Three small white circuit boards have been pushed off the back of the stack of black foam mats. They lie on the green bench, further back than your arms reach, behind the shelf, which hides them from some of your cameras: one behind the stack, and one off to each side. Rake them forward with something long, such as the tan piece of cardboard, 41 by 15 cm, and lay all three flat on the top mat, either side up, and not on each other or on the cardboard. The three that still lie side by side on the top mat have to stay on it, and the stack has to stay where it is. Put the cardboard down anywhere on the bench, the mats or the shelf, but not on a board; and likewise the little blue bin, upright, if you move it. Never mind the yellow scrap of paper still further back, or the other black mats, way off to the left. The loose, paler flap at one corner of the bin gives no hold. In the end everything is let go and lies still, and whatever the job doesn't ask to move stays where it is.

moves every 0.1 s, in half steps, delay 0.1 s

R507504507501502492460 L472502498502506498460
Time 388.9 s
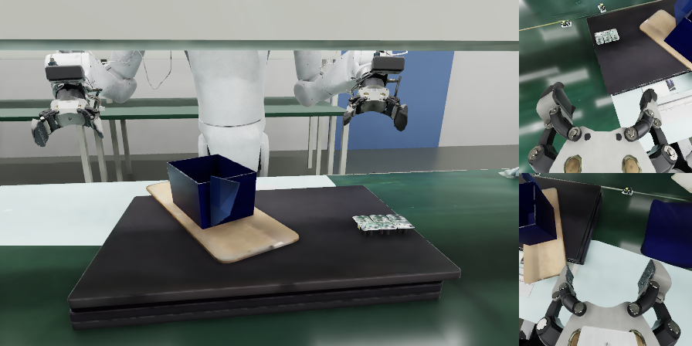C518 R398544427529558424406501465121e376520553 L566540447485558420401498516120e547526566

R515508513504506482460 L444502493502512498460
R521514518504508476460 L427500490502518498460
R524516520504508474460 L427502490502518498460
R528518522506508472464 L427500490502518496467
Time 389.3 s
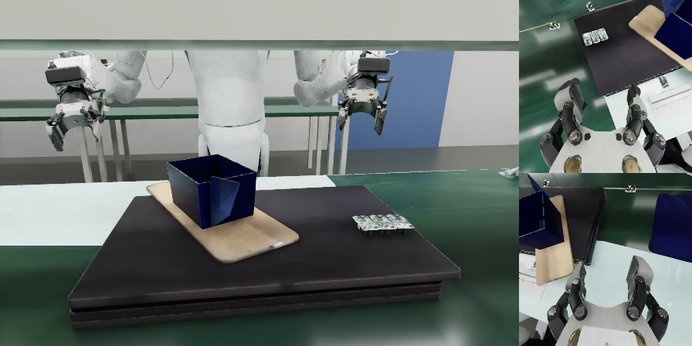C518 R401546430533555423406513469070e379521556 L556540446480560423403499524070e547526565

R526518522507510470478 L424500492502518496481
R526518522507510470493 L424500492500518496495
R526518524507510470500 L424500492502518498500
R526518522507510470500 L425500490502518498500
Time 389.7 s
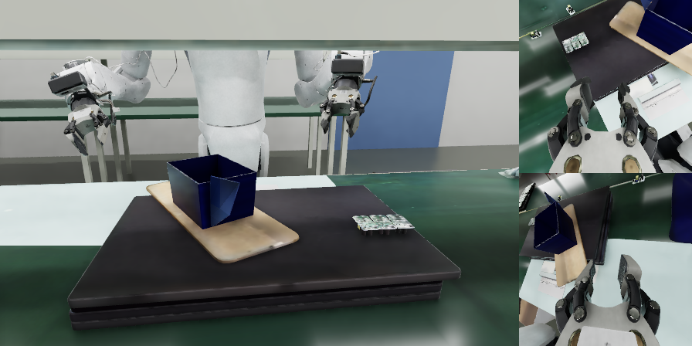C518 R407549434539551423409533476042e386521561 L542541444472562427407500536045e548527563

R526518522507510470500 L427498488502516496500
R526520522507510470500 L424500492502518496500
R528520524505510470500 L424498492500518498500
R528518524505510470500 L426500492502518496500
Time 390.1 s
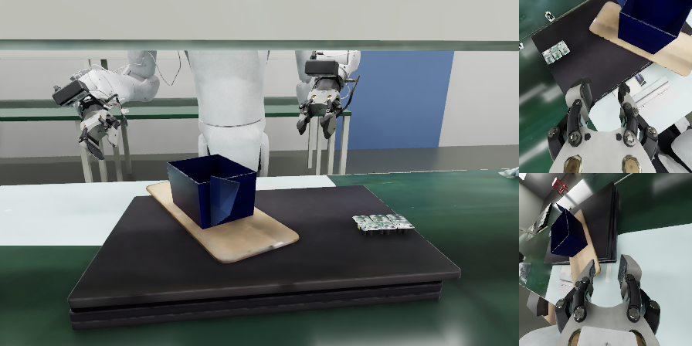C518 R412552438544545422417553483042e393521565 L528542443465564432411502546045e548529558

R526518524507510470500 L425502490502518496500e517508463
R526518522507510470500 L425500490502518498500e520508460
R526518522507510470500 L426504492502518496500
R528518524507508470500 L427504490502518496500
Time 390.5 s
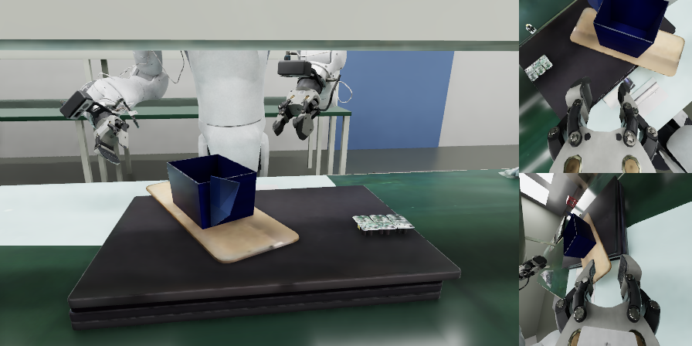C518 R418555442547538421429569491042e400519570 L513542441459566438418502557045e550531551

R528518524506508472500 L424502492502518498500
R526520522506510472500 L425500490502516498500e508506449
R526518522507510470500 L425500490502516498500e511504445
R526518522507510470500 L429502490502518496500
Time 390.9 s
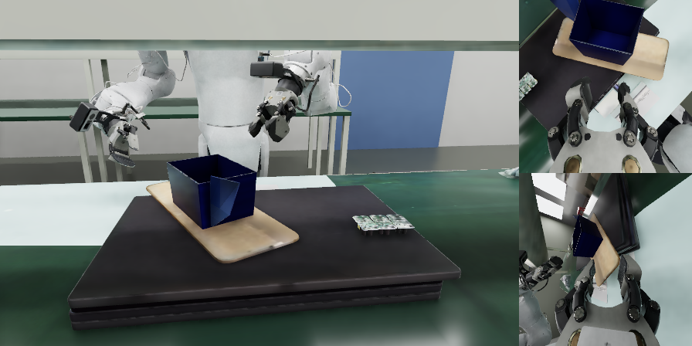C518 R423558447550531419444583498042e406518573 L499543439453568444425502566045e549533542

R526518522505510470500 L429504490502518496500
R528524520505510470500 L427502486502516496500
R527528518507510470500 L427504484502516496500e495498435
R527534514507510470500 L430504478502516498500e500494430
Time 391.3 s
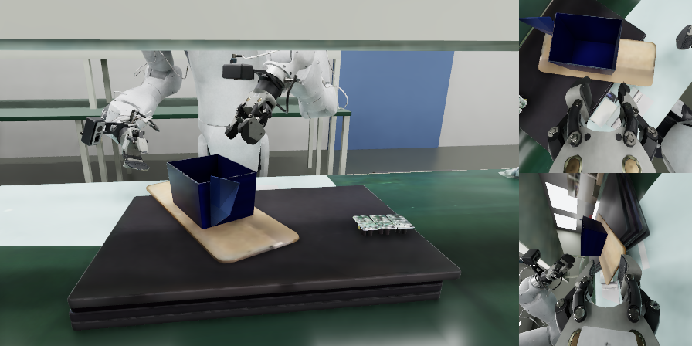C518 R428561451550524417462592503042e412516574 L485544437449571451433503574045e547534531

R527538510506510472500 L436506474500514496500
R518526506504506482500 L459502482500508498500
R514520499503504486500 L463502481500506500500
R514522497503504486500 L466506477500506498500e502490454
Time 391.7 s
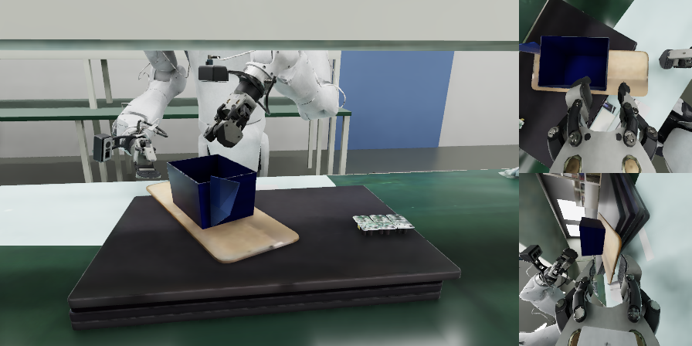C518 R433567452549519415477597508042e416517574 L474545433446572456439503579045e545533520

R516526499503504484500 L462504479500506498500e506486450
R510516501501504490500 L479502484
R508512499501502492500 L483502489500504498500
R508510499501502492500e488504497 L481502488
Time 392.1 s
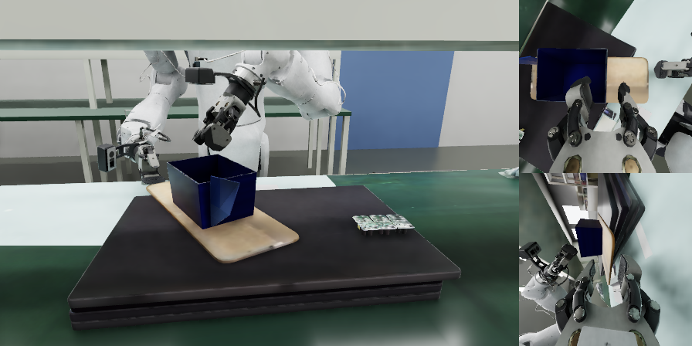C518 R435571452548516414486598511042e417518572 L469545430446573458441503581045e545531513

R508512499501502494500e488504497 L481502488500504500500e506490472
R506510501 L485502491e512488473
R504508500500500496500 L493502491
R504506498 L491502493500502498500
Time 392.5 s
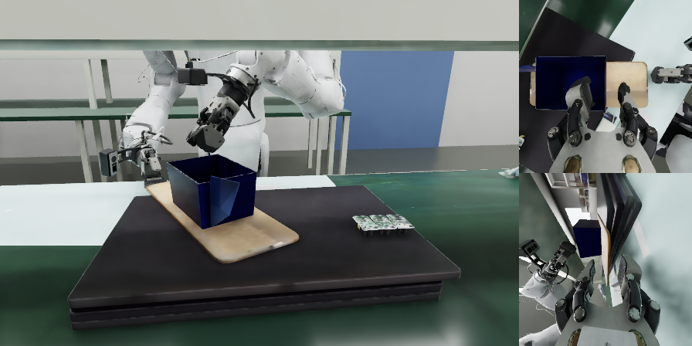C518 R436573452547515413490599511042e416519572 L465546428445573459443503582045e546530509

R506506499500500496500 L491502493
R506504499 L489502493500504500500e508490479
R504504500500502496500 L490502495e514490479
L498502496
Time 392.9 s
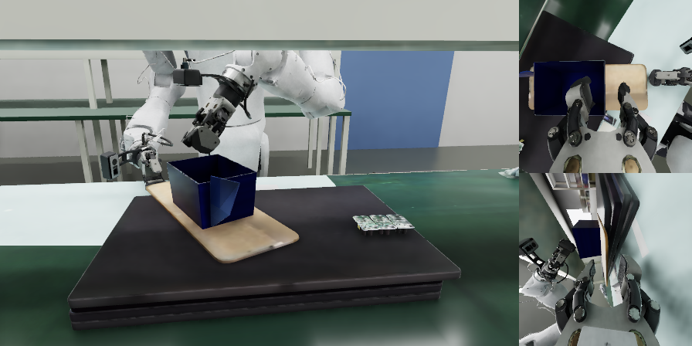C518 R436574452547514413492599512042e416520571 L463546427444573460444503583045e546529507

hold
hold
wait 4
L498518496502500496500
L493536493504500494500
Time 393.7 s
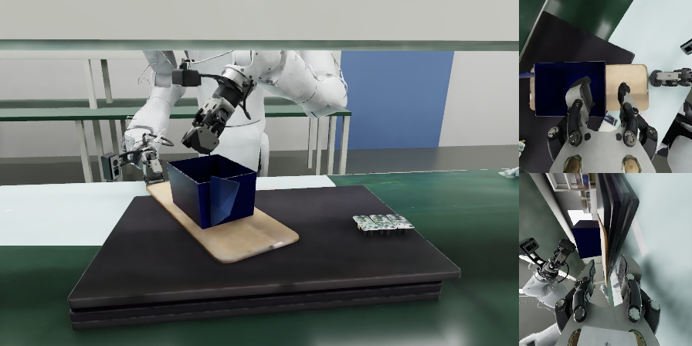C518 R437574452547514413493599512042e417520571 L463547426445573460444503583045e547528505

L489544493504500494500
L486544495504500494500
L488542495505500492500
L486540495505500492500e494492481
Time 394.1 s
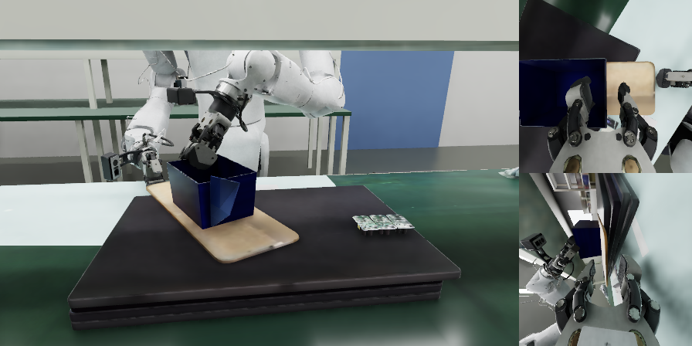C518 R437574452547514413493599512042e417520571 L462555425448577462444503583045e545528504

L490522497502500496460e499494486
L498506500500502498460
L502500500500500500468
L500500500500500500489
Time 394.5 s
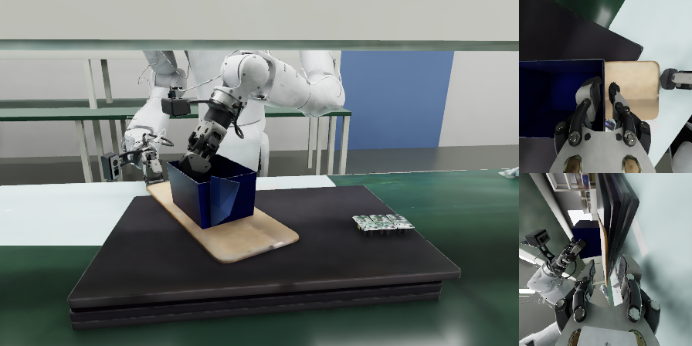C518 R437574452547514413493599512042e417520571 L460559424450579463444503583008e544527502

hold
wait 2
L504480504
L507460507
L513452509
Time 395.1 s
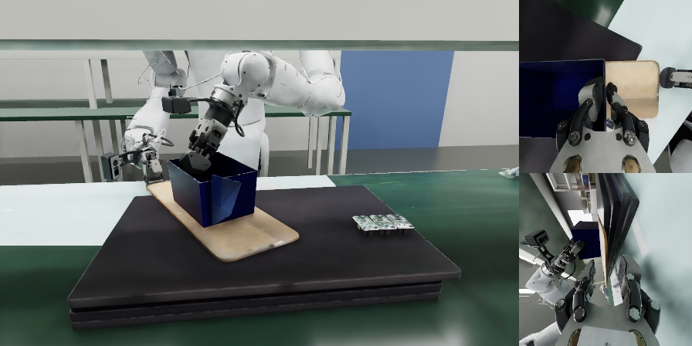C518 R437574452547514413493599512042e417520571 L461558425451579464444503583003e544527502

L519454512
L513472507e522494496
L504488502e517494493
L500496496
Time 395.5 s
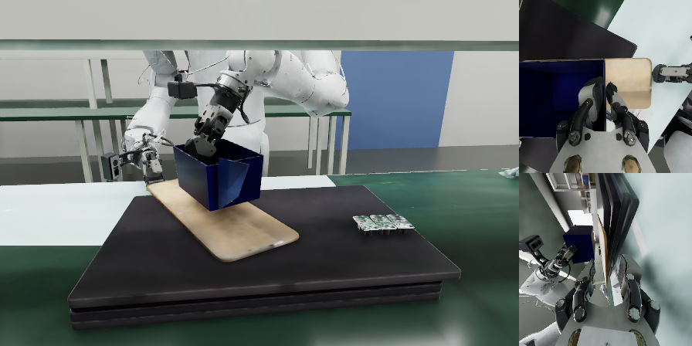C518 R437574452547514413493599512042e417520571 L464551427451579464444502583003e547526502

L498494498
L500496498
L500496498
L498496498
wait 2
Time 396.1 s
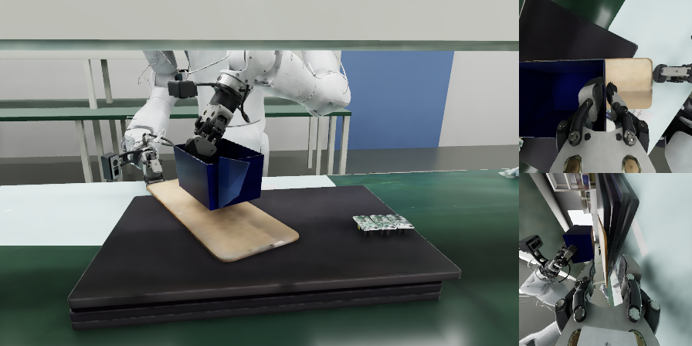C518 R437574452547514413493599512042e417520571 L464551427451579463444503583003e548526502

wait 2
R506500495 L526500506500496500498
R511500491 L553500513500490500498
R515502489 L573504518502484500498
R515502489 L573504520502484500498
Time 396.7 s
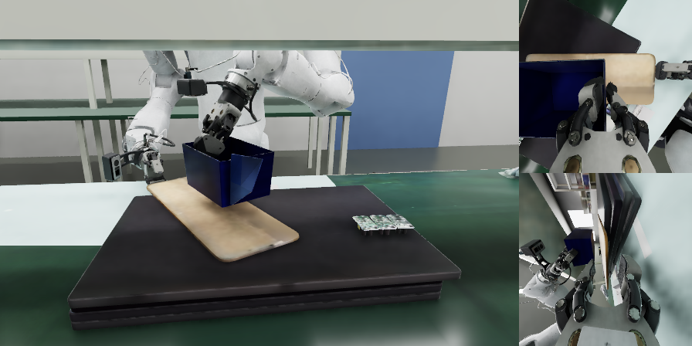C518 R438574451547513413493599511042e417520570 L470550428452578461441503580003e553526505

R517502489 L573504520502486500498e563490533
R517502489 L573504520500486500498e568484532
R517502489e490506495 L575504516500486498498
R515502487e488506495 L573504520502486498498
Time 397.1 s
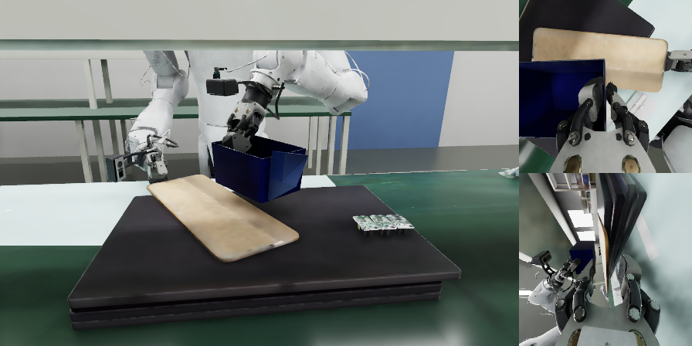C518 R441574449547513413493599511042e419521569 L482550431455578457434503575003e563525511

R517502489 L575502518500484500498
R517502489 L573502520500484500498
R517500489 L575504520502484500498e554474545
R515500489 L573504520502486500498e557468543
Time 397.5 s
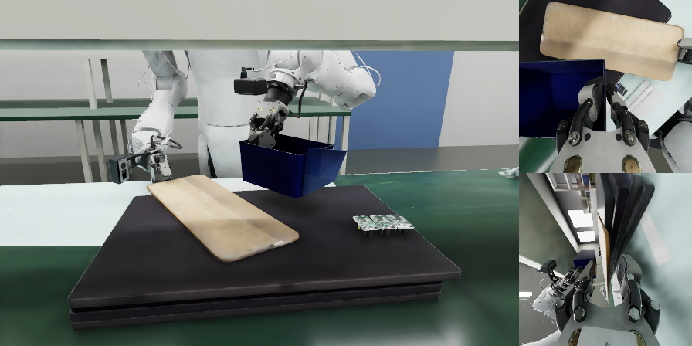C518 R444575446547513413493599511042e418523568 L498550436460578452426503567003e573522521

R515502489 L577504519500486498498
R515502489 L575504520500484498498
R515502489e491506493 L575504520500484498498
R515500489e489506493 L575504520502486498498
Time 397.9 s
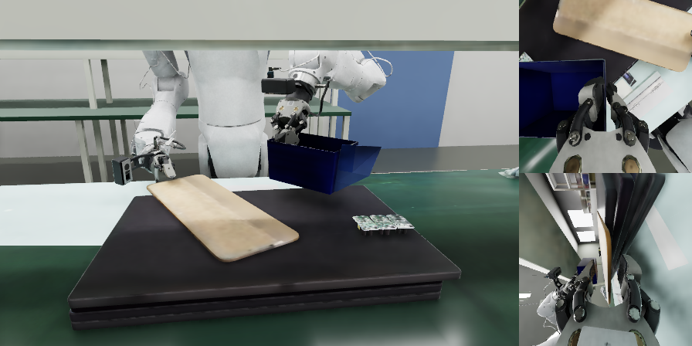C518 R447575444547513413493599511042e419524566 L512550439465578448419503559003e582516530

R510502495500498502460 L575504520502486498498
R504502498500498502460 L575504518500484500498
R498502500502498502470 L575504520500484500498
R498502502502500500490 L576506523502484498498
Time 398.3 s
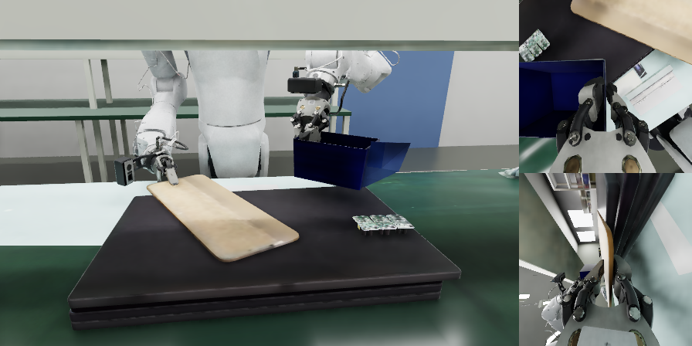C518 R449575443547513413493599511008e418524565 L525550442470578445414503551003e589509540

R500502502500500500494 L576504523502484498498
R500504502500500500494 L577504521502484498498
R500504502502500500494 L577504521502486498498
L577504521502486498498
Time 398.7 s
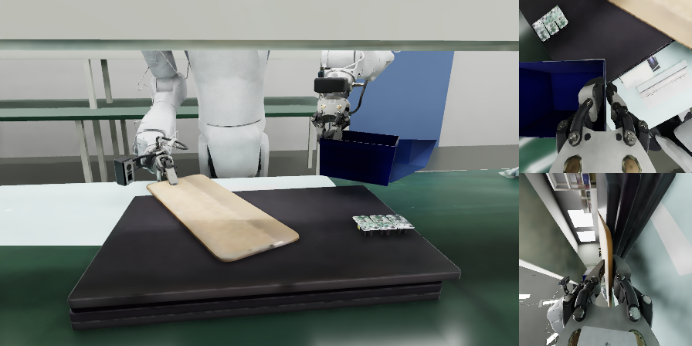C518 R449574443547513413493599511007e418524565 L540550446476578443409502542003e593501550

Re488500501 L576504523502486498498e491482555
Re488500501 L576506523500484498498e483490557
L576506523500482500498
L576506523502484498498
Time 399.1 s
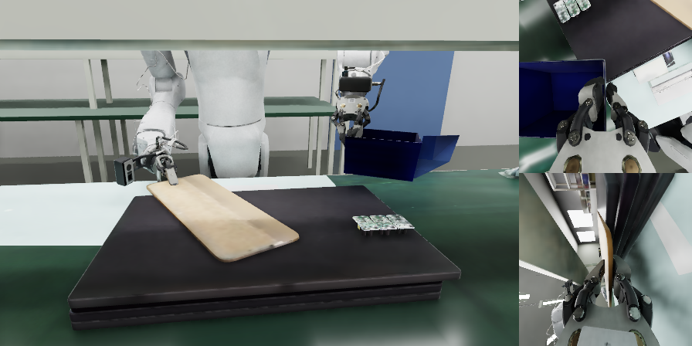C518 R449575443547514413493599512007e417524566 L553550450482578440406503533003e592497560

R500490500 L576506523502484498498
R500478500498500500494 L577506521502484500498
R500470500 L577510521502484500498
R502468500 L579512521500484498498
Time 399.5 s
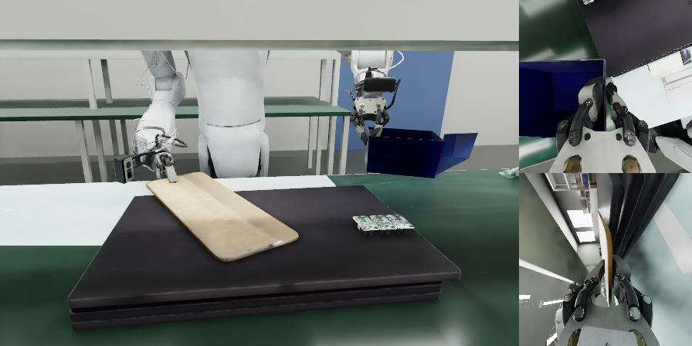C518 R448572443547514413493599512006e417524567 L567551453488578439403503523003e588495568

R502462500496500498494 L574518522502484500498
R502456498 L574524522502484500498
R502454498496500498495 L573526520502484500498
R502452498494500496495 L571530520502486498498
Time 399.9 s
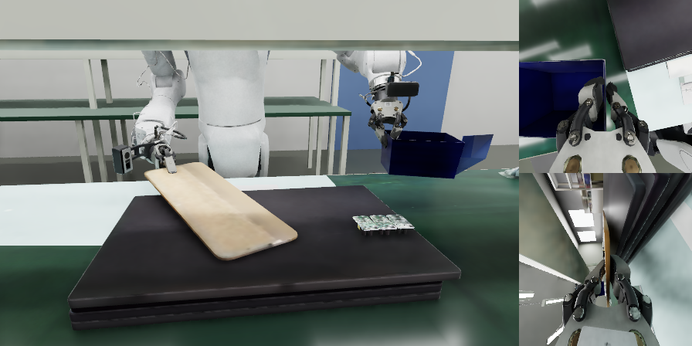C518 R448566443547513413493599511005e417522569 L581554457494578438401503514003e585495573

R502468498 L545520514500490498498e485510509
R502476498 L539520513500492500498e485512509
R502478498 L539518511500492500498
R502478498 L545518512502490500498
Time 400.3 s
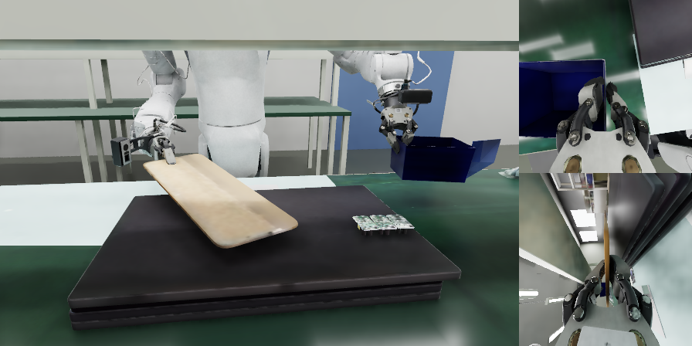C518 R448561443547511412494599509005e417520570 L590558459498578438400503507003e582497575

R504484498 L529512509502494500498
R504484498 L526510506500494500498
R502484498 L524508506
R502484498 L524510506
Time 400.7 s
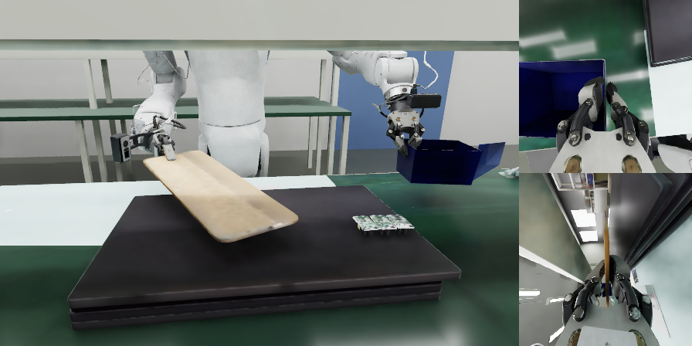C518 R448559443547511412494599509005e417520571 L595560461500579438400502503003e582497576

R502488498496500498495 L520508506500496498498
R502488498 L518508506
R502490498 L514506505500496500498
R502488496 L514508505
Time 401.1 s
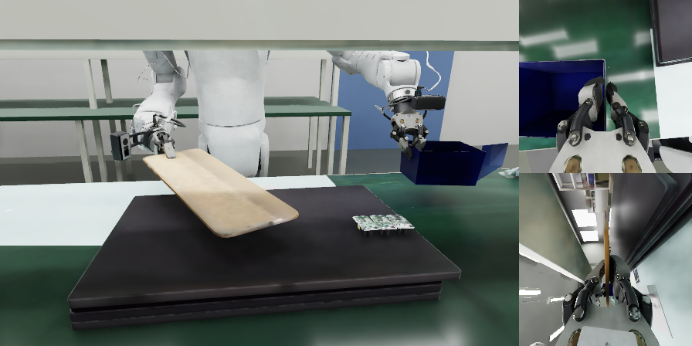C518 R448558444547510412495600508005e417519571 L598561461501578438400503502003e582497576

R502488496 L516506505502496500498
R502488498 L514506505
R502490498 L510502503
R502492498 L506500501
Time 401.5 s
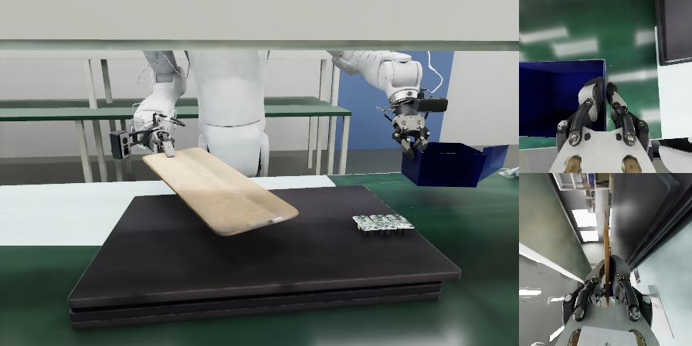C518 R448557443547510412495600508005e417519571 L600563462502579439400503500003e581498576

R502492498 L504500500
R502492498 L504500500
R502494498 L504500500
L504500500
hold
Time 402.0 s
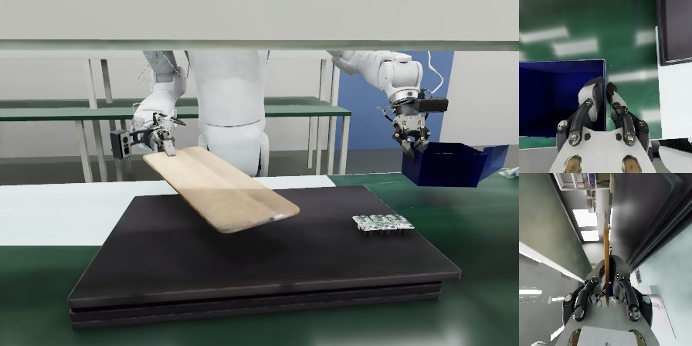C518 R449556443547509412495600508005e416519571 L600563462502579439400503500003e581498576

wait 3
R474490494502502502495 L504514500
R449482488506504503495 L506528501
R431478484508504505495 L504534502
R429476484507504507495 L502528502
R431476484505504506495 L502524500
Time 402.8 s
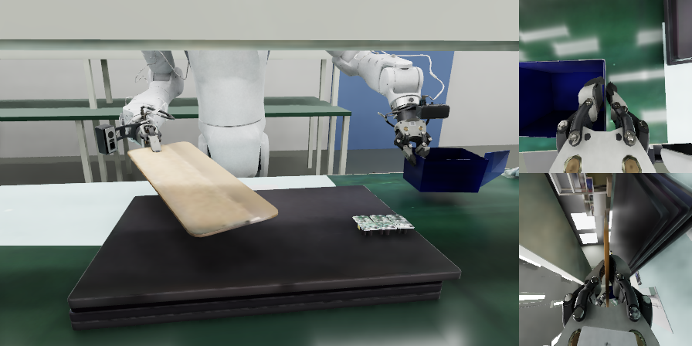C518 R439553441545513412495599512005e413519571 L602567462503579439400503499003e582498575

R433476484506504504495 L500524500
R431476482507504507495 L500524500
R431474480505506506495 L500524502
R432474476505506506495 L500518502
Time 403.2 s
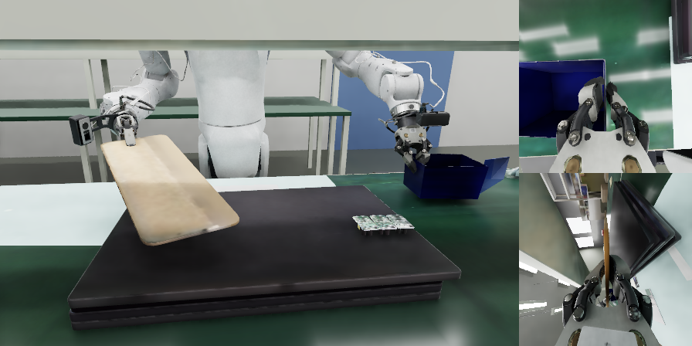C518 R426548437541519411492598518005e409520570 L602572462503579439400503499003e582499574

R432476474508504505495 L498514500
R434474472505504506495 L496510500
R435476466505506506495 L496508500
R437476461505506506495 L498508500
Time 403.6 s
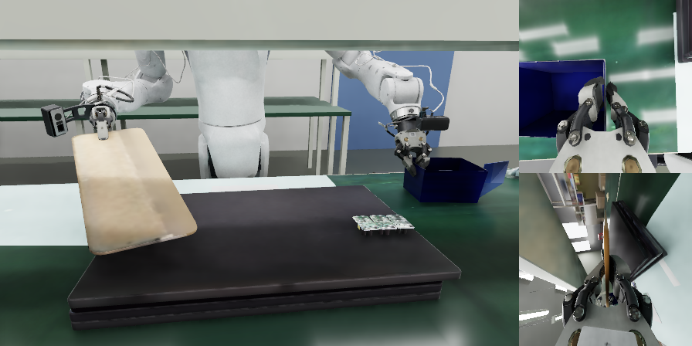C518 R413544432537526411490597524005e403523566 L603574462503579439400503499003e582500573

R439476459505504506495 L498508500
R444480455508504505495 L498506502
R446482449508506505495 L498506504
R448480445506506504495 L498504504
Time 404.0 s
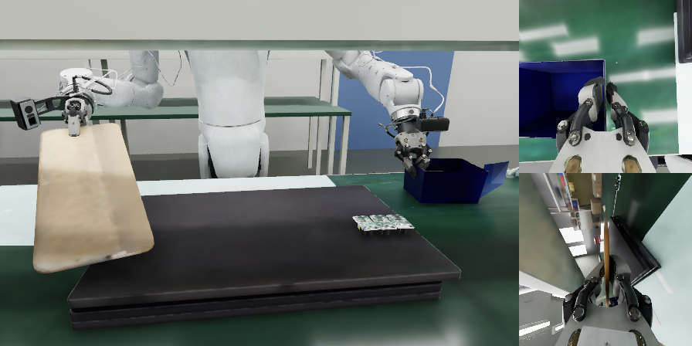C518 R401540424533532411488595530005e396528557 L603574462503579438400503500003e582500573

R453484440506506504495 L498504504500500500538
R455486436505506506495 L498504504500500500538
R459486436505504506495 L496506504500500502529
R466490433506504504495 L496504504500500502510
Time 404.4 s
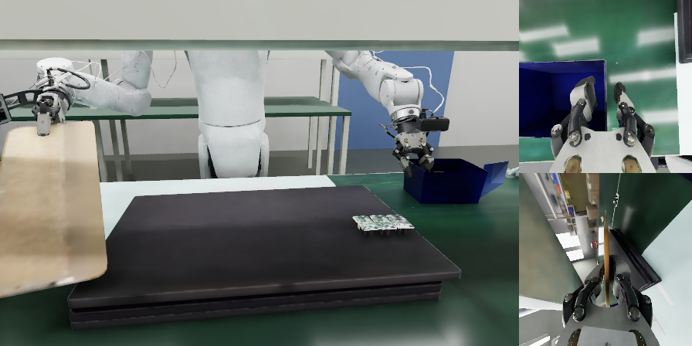C518 R393538413529537412486593535005e388531544 L603574462503578438400503500035e582500573

R468492429506506504495 L498504504
R472492429506504504495
R474492430506504504495
R472494427506504504495
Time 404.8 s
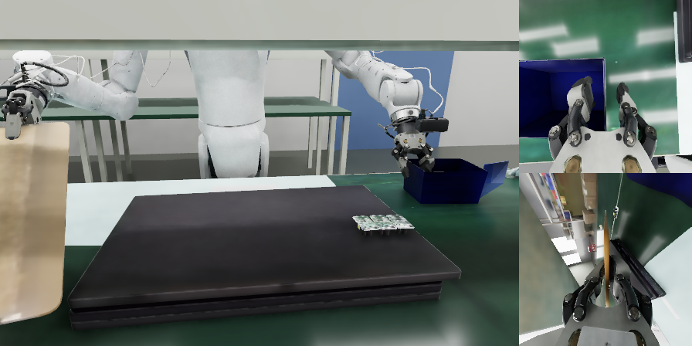C518 R387536399525542413485591540005e382532529 L602575462502578438400503500040e581500573

R474494430506504503495
R472498431508506503495 L500472504
R474502430508506505495 L499444506
R482518450510502505495 L498424502
